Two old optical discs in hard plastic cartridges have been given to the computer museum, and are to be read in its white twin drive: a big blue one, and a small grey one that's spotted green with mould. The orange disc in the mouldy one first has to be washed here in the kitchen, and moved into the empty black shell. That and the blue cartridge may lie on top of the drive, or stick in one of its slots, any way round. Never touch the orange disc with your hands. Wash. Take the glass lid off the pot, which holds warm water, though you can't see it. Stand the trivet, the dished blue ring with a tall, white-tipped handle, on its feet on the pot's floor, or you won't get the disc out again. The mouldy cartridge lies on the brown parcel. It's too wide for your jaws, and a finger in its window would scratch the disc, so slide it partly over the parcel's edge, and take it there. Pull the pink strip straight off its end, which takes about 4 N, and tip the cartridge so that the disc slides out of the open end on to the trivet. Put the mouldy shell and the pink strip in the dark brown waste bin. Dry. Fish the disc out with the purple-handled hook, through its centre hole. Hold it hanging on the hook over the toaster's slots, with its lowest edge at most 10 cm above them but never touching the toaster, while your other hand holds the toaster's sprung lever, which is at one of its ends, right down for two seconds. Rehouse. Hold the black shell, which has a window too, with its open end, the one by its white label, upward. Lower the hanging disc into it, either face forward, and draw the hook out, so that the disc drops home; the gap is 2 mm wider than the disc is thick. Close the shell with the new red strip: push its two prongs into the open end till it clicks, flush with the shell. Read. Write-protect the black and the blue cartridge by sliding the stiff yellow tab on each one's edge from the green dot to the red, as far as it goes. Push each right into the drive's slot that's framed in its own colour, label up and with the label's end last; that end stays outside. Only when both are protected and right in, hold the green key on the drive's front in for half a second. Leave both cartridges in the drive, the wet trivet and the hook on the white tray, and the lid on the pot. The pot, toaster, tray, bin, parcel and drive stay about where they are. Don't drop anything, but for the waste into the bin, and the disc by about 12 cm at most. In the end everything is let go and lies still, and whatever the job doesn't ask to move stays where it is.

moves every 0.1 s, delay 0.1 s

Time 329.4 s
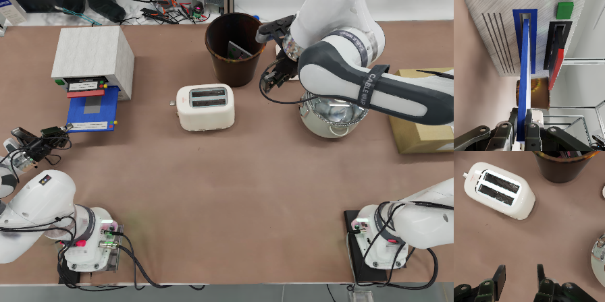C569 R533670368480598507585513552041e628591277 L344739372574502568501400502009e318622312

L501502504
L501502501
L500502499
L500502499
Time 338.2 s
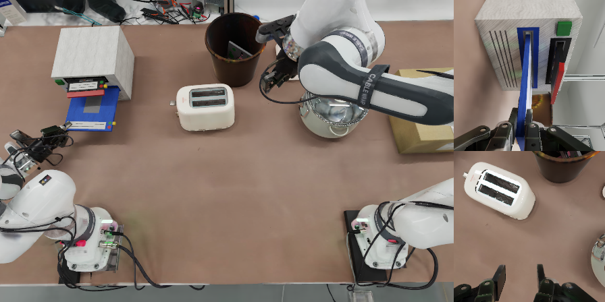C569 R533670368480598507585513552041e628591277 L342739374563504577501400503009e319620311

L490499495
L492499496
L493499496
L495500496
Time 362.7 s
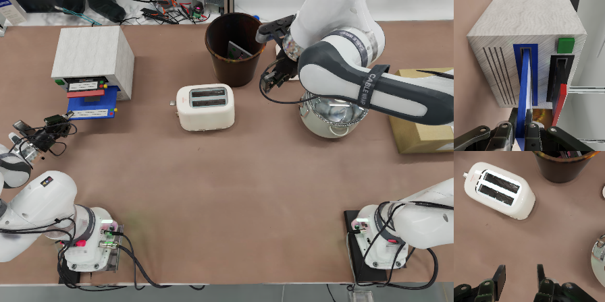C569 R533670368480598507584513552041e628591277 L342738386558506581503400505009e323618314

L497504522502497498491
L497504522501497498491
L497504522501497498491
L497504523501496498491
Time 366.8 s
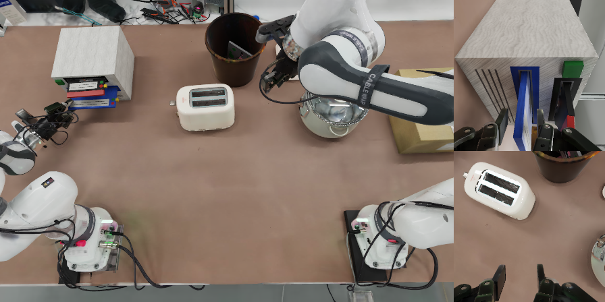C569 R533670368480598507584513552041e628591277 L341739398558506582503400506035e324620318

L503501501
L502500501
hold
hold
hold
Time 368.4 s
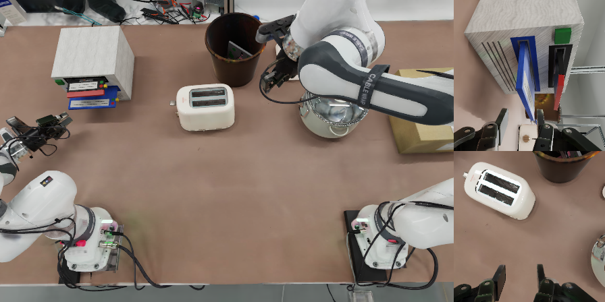C569 R533670368480598507584513552041e628591277 L341737381572511568512401504036e324617312

L532482475495535523528
L531483476493535524516
L529484478491534524500
L528484479490534524500
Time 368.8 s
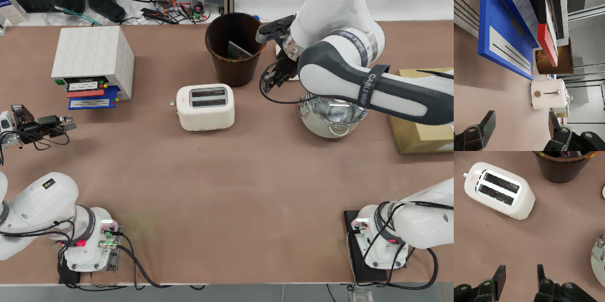C569 R533670368480598507584513552041e628591277 L351732373588529537533406497064e335608310

L527485481490533524500
L526486483491533525500
L524488487492533525500
L523488489492533525500
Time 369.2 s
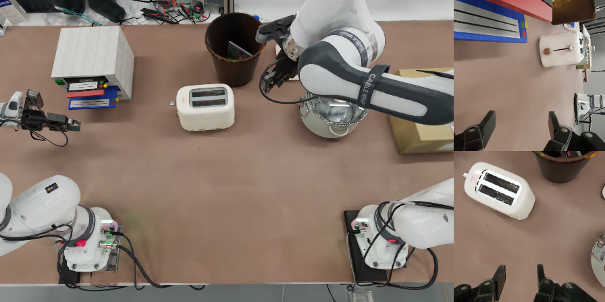C569 R533670368480598507584513552041e628591277 L361729365586550501550414489064e347601307

L521489493493532525500
L519489496494532525500
L517490500496532526500
L517491503498532526500
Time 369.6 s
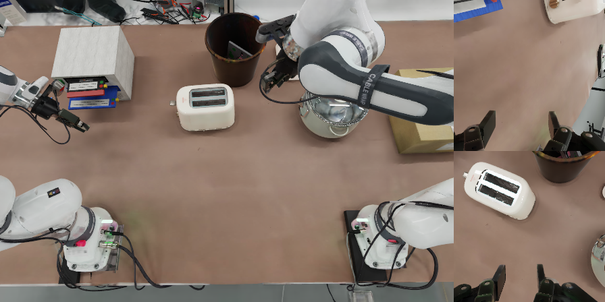C569 R533670368480598507584513552041e628591277 L369727361567567468562426474064e357598305

L516491507500532525500
L516491509501533525500
L515492512503533525500
L515493515505533524500
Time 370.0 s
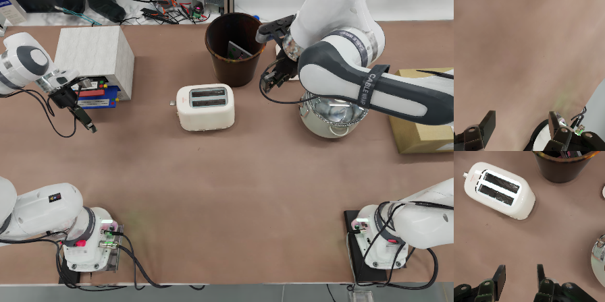C569 R533670368480598507584513552041e628591277 L374725359534578448564440452064e365596304

L515493519508532523500
L515494522509532523500
L515494526511532522500
L516494528513532521500
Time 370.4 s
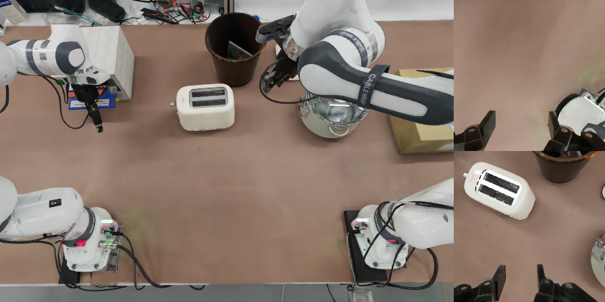C569 R533670368480598507584513552041e628591277 L379725362496584446553456428064e371596305

L517495533514532520500
L518496535515532519500
L518499539516533519500
L519503541516533518500
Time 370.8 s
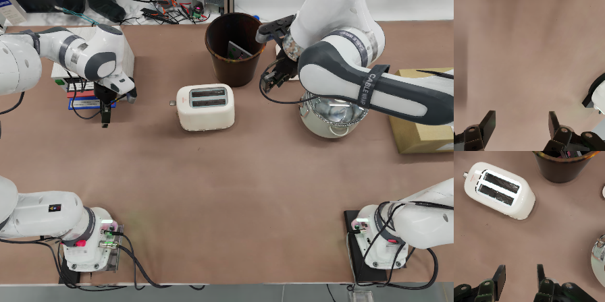C569 R533670368480598507584513552041e628591277 L383724370461585464530475408064e376596304

L521507544515533517500
L522510546514532516500
L521512546513530515500
L519513545512528513500
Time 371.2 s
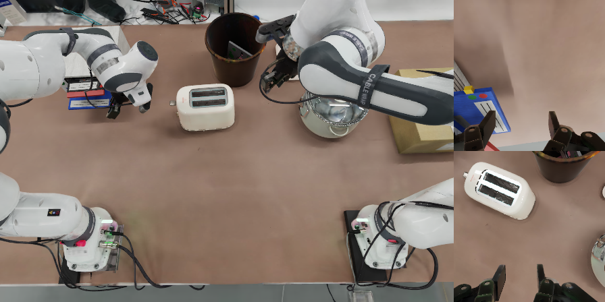C569 R533670368480598507584513552041e628591277 L387725382438578494497491400064e380598307

L513515539510522510500
L507517534509517508500
L501516525506510504500
L497515518505505501500
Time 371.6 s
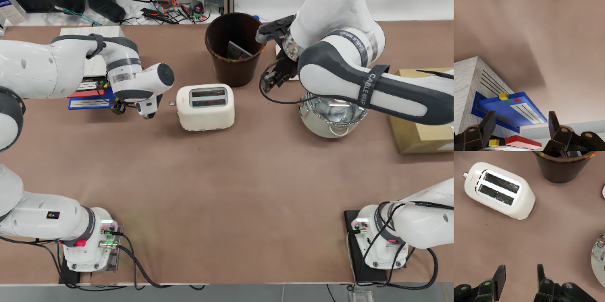C569 R533670368480598507584513552041e628591277 L389729392430569517474496404064e383600313

L498510512504502500500
L501504510504500499500
L504501508504500499500
L506499508504500498500
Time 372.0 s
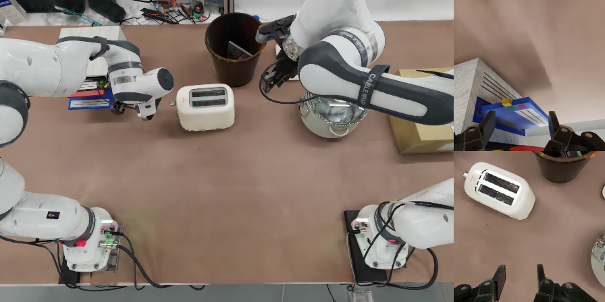C569 R533670368480598507584513552041e628591277 L387732394429568518471496404064e382602316

L506499508504500498500
L506499508504500499500
L505498506504500499500
L504498505
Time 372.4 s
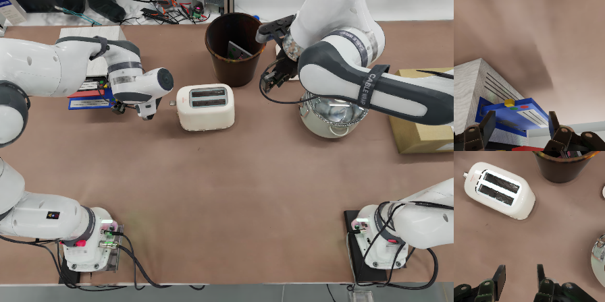C569 R533670368480598507584513552041e628591277 L387732395430568520471498404064e383602316

L503499503
L501499502
hold
hold
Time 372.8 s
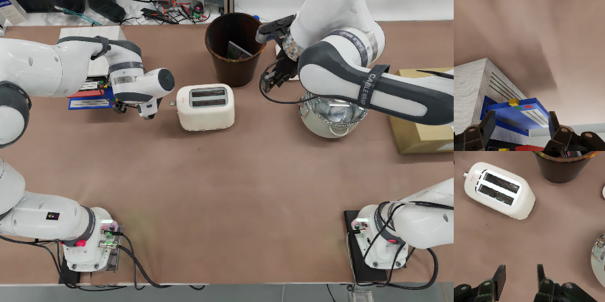C569 R533670368480598507584513552041e628591277 L388732396430568521471500404064e383602315

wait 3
L495505501
L489511503
L485515503
L483519502
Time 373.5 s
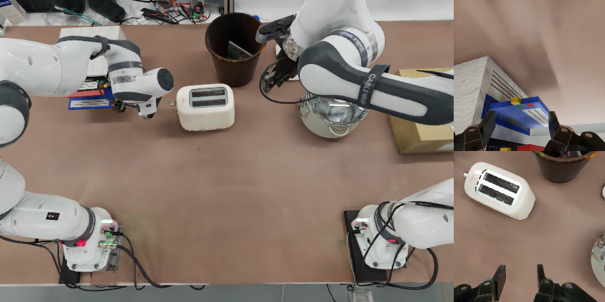C569 R533670368480598507584513552041e628591277 L387732397430568522471501404064e383602316

L485520500
L487518499
L491513498
L494509497
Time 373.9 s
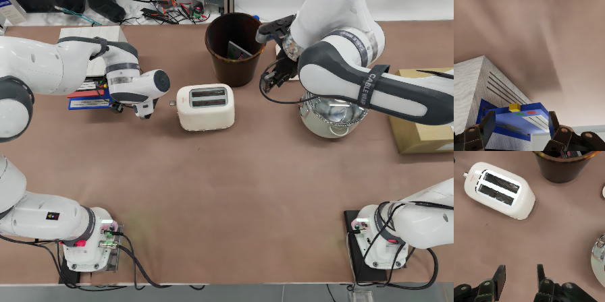C569 R533670368480598507584513552041e628591277 L383736399430568522471500404064e382604318

L496505497
L497504497
L497503497
L497503497
L497503497
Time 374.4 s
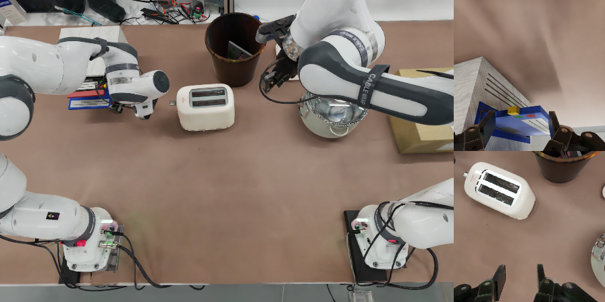C569 R533670368480598507584513552041e628591277 L382737399430568522471500404064e382604319

L498503496
L499502496
L501501497
hold
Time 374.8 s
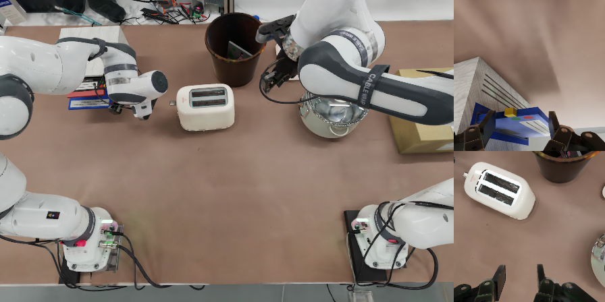C569 R533670368480598507584513552041e628591277 L381738398430568521471500404064e382604319

hold
hold
hold
hold
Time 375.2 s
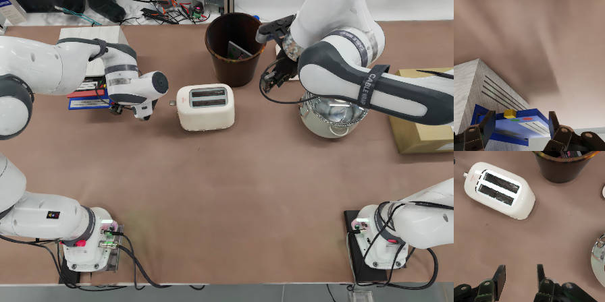C569 R533670368480598507584513552041e628591277 L382738398430568521471500404064e382604319

L499499501500501500460
L499499501500501500460
L499499500500500500460
L500500500500500500467
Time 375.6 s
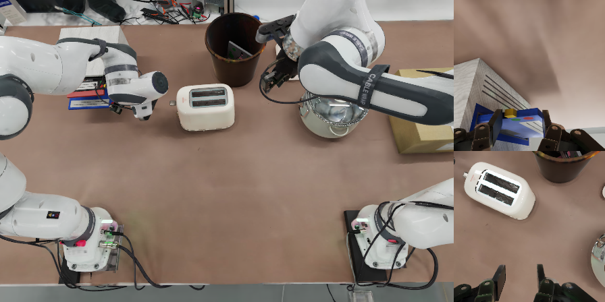C569 R533670368480598507584513552041e628591277 L382738398430568521471500404042e381604319

L500500501500500500481
L499501505500500499489
L499501505500500499489
L500501505500500499489
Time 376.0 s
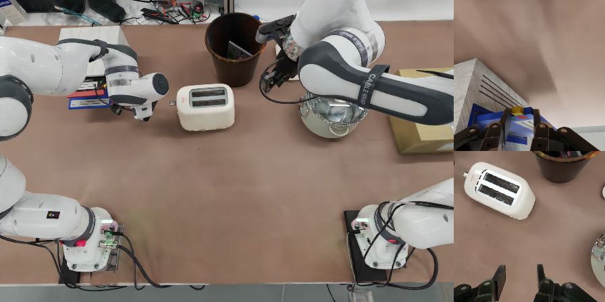C569 R533670368480598507584513552041e628591277 L382738397430568521471500404027e382604319

L500500504
L500500504
L500500504
L500500504
L500500504
L500500504
L500500504
L500500504
L500500504
L500500504
L500500504
L500500504
L499498505
L499496506500500500490
L499497509500501500490
L499497512500502500490
L498497515
L498497518500504500490
L498497521500505500490
L498497524500505500490
L498497527500506500490
L498497530500507500490
L500498526499506500490
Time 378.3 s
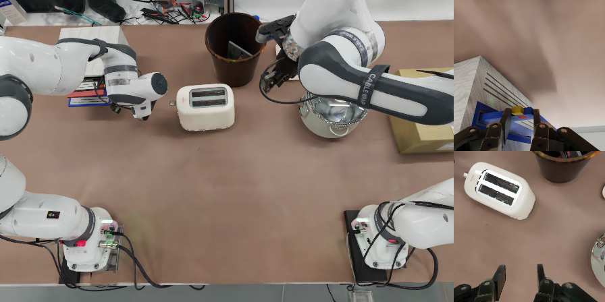C569 R533670368480598507584513552041e628591277 L381738400430568524468501405027e381604319

L501498522498506501490
L501498523498506501490
L501498523498506501490
L501498521498506502490
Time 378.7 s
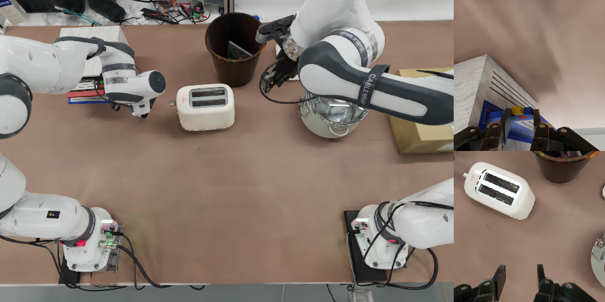C569 R533670368480598507584513552041e628591277 L381738402431568525467502406027e381604320

L501498519498506502490
L501498518498505502490
L501498517498505502490
L501498517498505502490
L501498517498505502490
L501498517498505502490
L501498517498505502490
L501498519498505502490
L501498521498504502490
L501498523498504502490
L501498524498503502490
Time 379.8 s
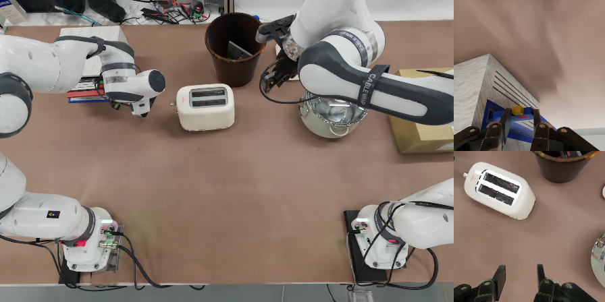C569 R533670368480598507584513552041e628591277 L381738403432568526466502406027e381604320

L501498521498503502490
L501498518498503502490
L501498515498503502490
L501498514498503502490
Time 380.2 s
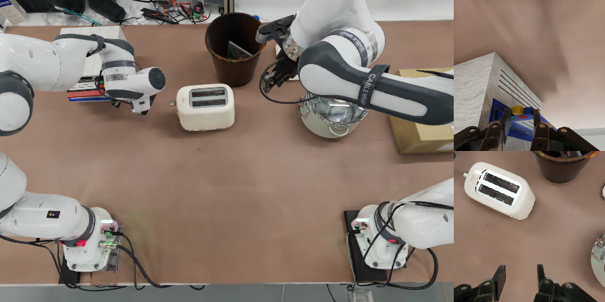C569 R533670368480598507584513552041e628591277 L381738406432568526466502406027e381605321

L501498514498503502490
L501498514498503502490
L501498514498503502490
L501498514498503502490
L501498514498503502490
L501498514498503502490
L501498516498503502490
L501498518498502502490
L501498520498502502490
L501498522498502502490
L501498522498502502490
L501498521498502502490
L501498521497502502490
L501498521497502502490
L501498521497502502490
L501498521497502502490
L501498520497502502490
L501498520497502502490
L501498520497502502490
L501498520497502502490
L501498516499501501514
L501499511500500500508
L501499509500500500508
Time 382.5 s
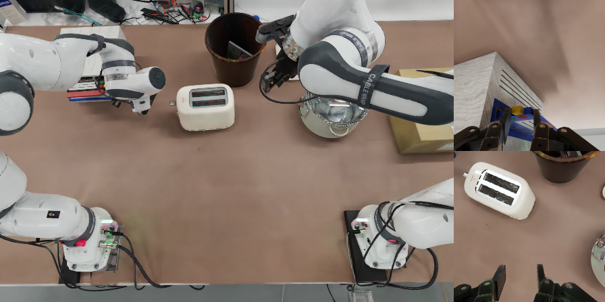C569 R533670368480598507585513552041e628591277 L381738406432568526466502406031e381605321

L501500506
L501501503
L502501502
L502501502
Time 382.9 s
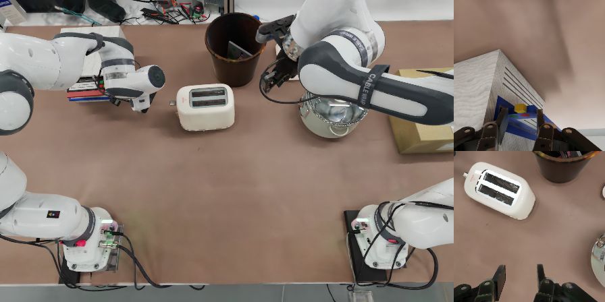C569 R533670368480598507585513552041e628591277 L381737407432568526467503406035e380605321

L502501502
L502501502
L502501502
L502501502
L502501502
L502501502
L501501502
L501501502
L503498499
L504495496500500500500
L510489493
L516483490
L521476484500499499500
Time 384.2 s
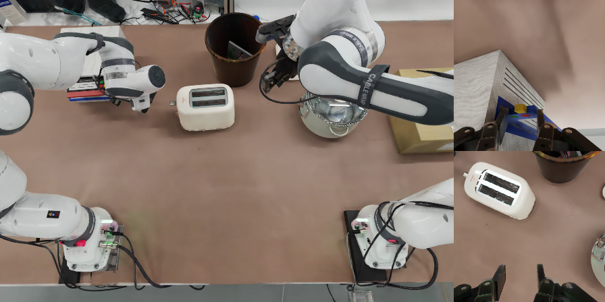C569 R533670368480598507585513552041e628591277 L381737407432568527466503406035e381605321

L523470477500497498500
L519458477500492494500
L514448479501489490500
L509434483501483483465
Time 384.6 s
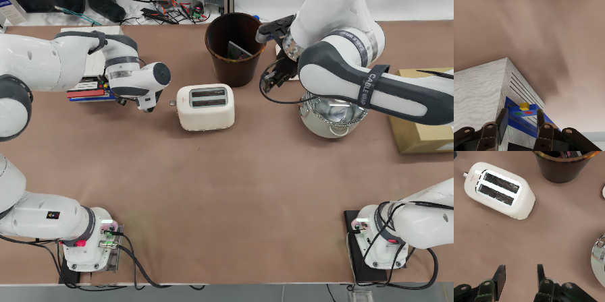C569 R533670368480598507585513552041e628591277 L389732405435572525469505405035e382603317

L507424486502478477465
L503426486503474473466
L498432485503473471480
L491450480503471471495
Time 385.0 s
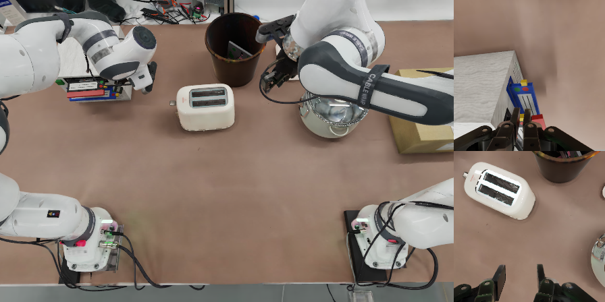C569 R533670368480598507585513552041e628591277 L392713403448584513493511401003e379596304

L485464477503470471500
L478482473503469472500
L472495469503468473500
L465508464503466475500
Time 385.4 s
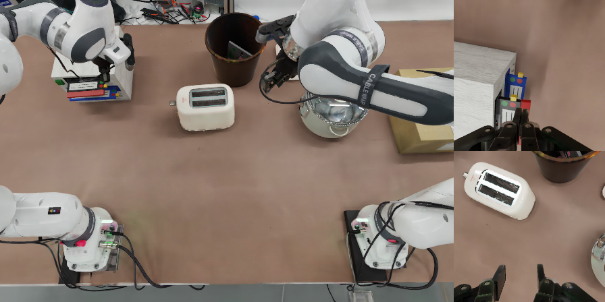C569 R533670368480598507585513552041e628591277 L388702400472596503526511404001e376593292

L460516460504465476500
L456524459506464478500
L455529459508463480500
L455532462511462482500
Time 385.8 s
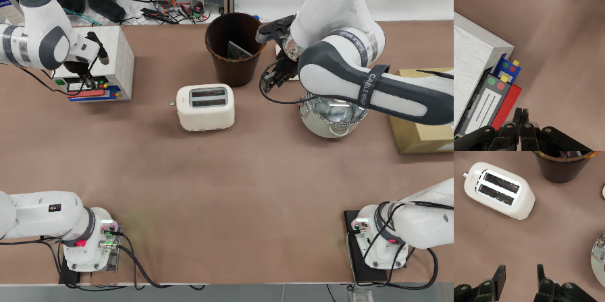C569 R533670368480598507585513552041e628591277 L375707394495600500559503420001e373592285

L458532464514462483500
L464528470517463486500
L469523474518464488500
L478515480518468490500
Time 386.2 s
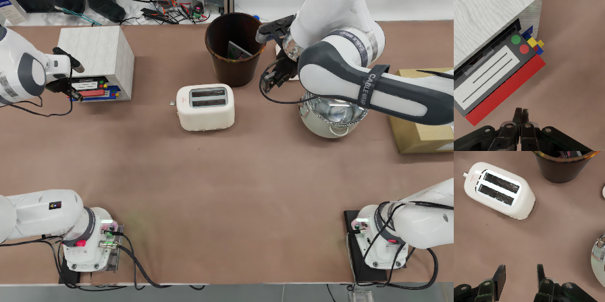C569 R533670368480598507585513552041e628591277 L360718388508599515584501446001e371591280

L484509484517472492500
L490506493515477493500
L495506501514482494500
L500505505509488495500
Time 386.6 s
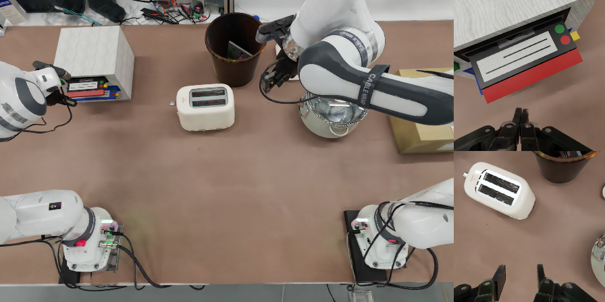C569 R533670368480598507585513552041e628591277 L352722388508594534596502471001e369591277

L502507507505493497500
L503507504501496498500
L502505502501497498500
L502502501501498498500
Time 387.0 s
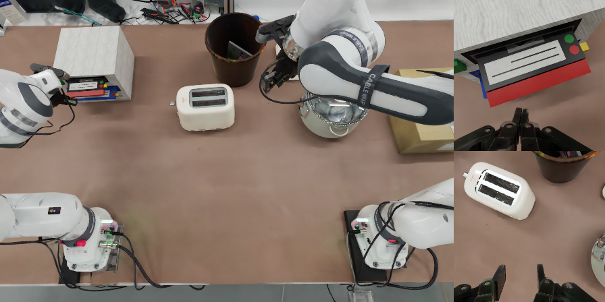C569 R533670368480598507585513552041e628591277 L352724390507592539597502477001e368591279

L502500500501498498500
L502500499
L502500499501498498500
L502500498
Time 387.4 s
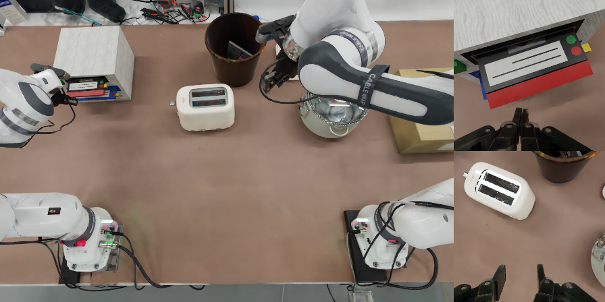C569 R533670368480598507585513552041e628591277 L352724390508592540597502478001e368591281

L502500498
L501500498
hold
L500500498
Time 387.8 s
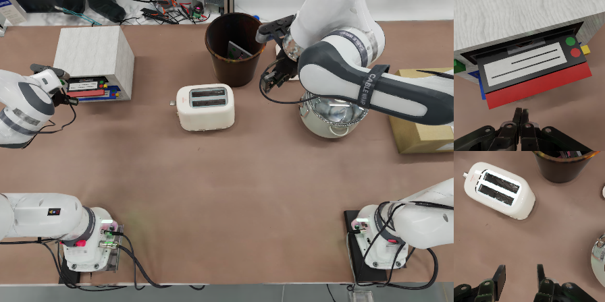C569 R533670368480598507585513552041e628591277 L353724390508591540598501479001e367591281

L500500498
L500500498
L501500498
L501500498
L501500498
L501500498
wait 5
L500499504
L500500508
L500500511
L499500514
L498501516
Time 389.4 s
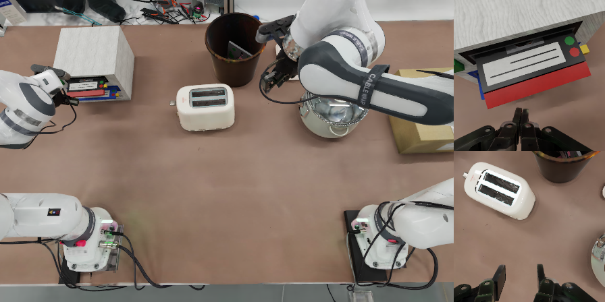C569 R533670368480598507585513552041e628591277 L353724390508591540598501479001e367591281

L497501518
L496503519
L496504519
L496505516
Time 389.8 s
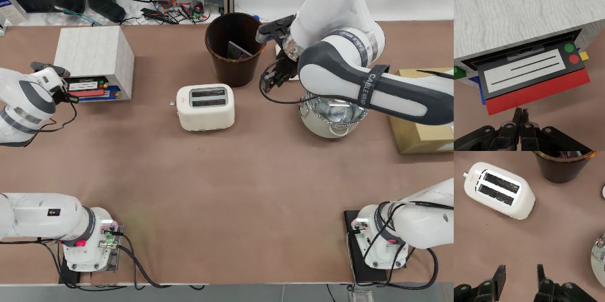C569 R533670368480598507585513552041e628591277 L353723392508591541598501478001e367592281

L497506513
L497506511
L497505510
L497504510
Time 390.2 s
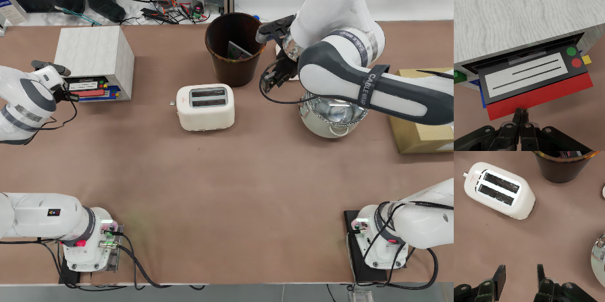C569 R533670368480598507585513552041e628591277 L353723394508591541598501479001e367592283

L497504510
L498504508
L499504507
L499504506
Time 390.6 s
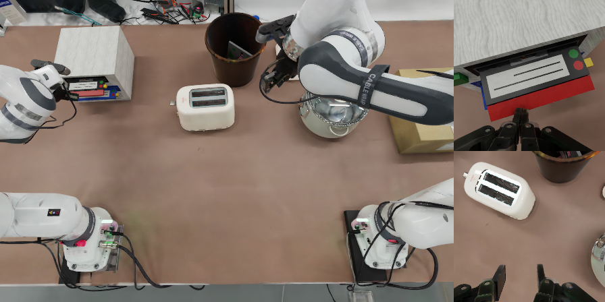C569 R533670368480598507585513552041e628591277 L352723395508591541598501479001e367592284

L499504506
L498502506
L496501506
L496495504
L496490502
L492488500
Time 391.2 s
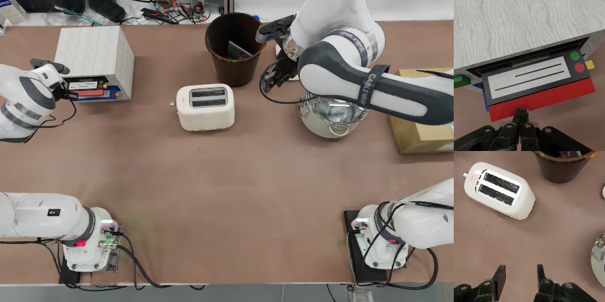C569 R533670368480598507585513552041e628591277 L352723396508591542598501479001e367592284

L486487498
L475488499
L465490500
L459492501
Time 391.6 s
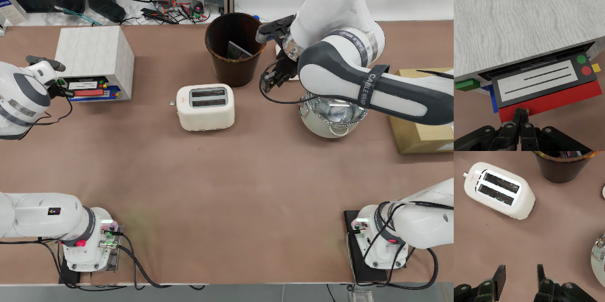C569 R533670368480598507585513552041e628591277 L348721397508591542598501479001e367592284

L456495502
L462502507
L469510512
L480515514497501500500
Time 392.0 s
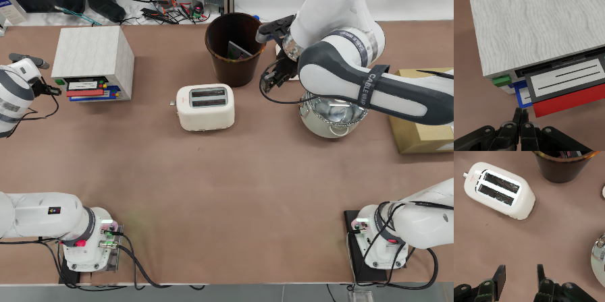C569 R533670368480598507585513552041e628591277 L337719398508590542598501479001e365592285

L487517514497500499500
L493514511497500499500
L496509507
L499504504
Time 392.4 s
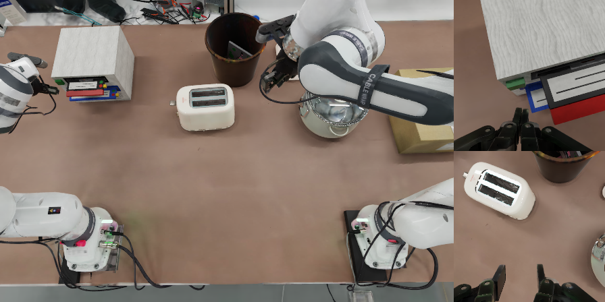C569 R533670368480598507585513552041e628591277 L332723401507591541598502480001e364593292

hold
hold
hold
hold
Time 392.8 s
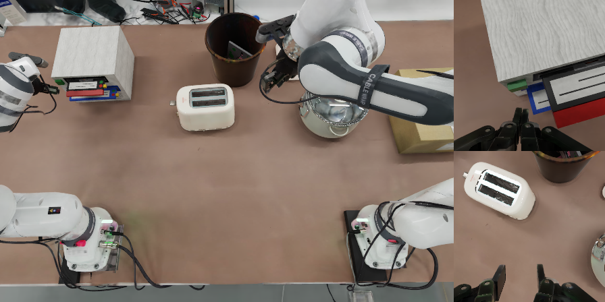C569 R533670368480598507585513552041e628591277 L332723402507591540598501479001e364593293

hold
hold
L498500499
L498500499
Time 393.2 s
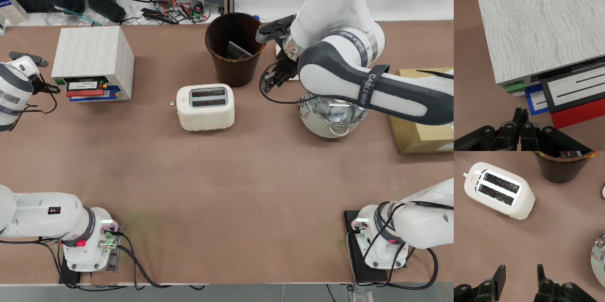C569 R533670368480598507585513552041e628591277 L333723402508591540598500479001e364593293

L498500499
hold
hold
hold
